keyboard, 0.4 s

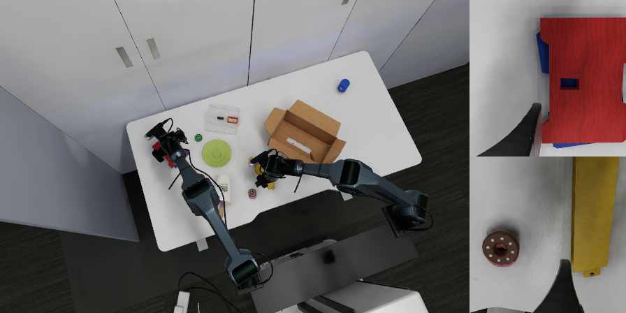R 143 1382 308, 0 100 1, 82 -1 57, 55. L -271 1372 437, -17 96 20, 72 -1 69, 96. Camera 1455, 0 96 28, 100 0 0

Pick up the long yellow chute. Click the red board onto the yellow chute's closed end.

L> a4 f1 s2
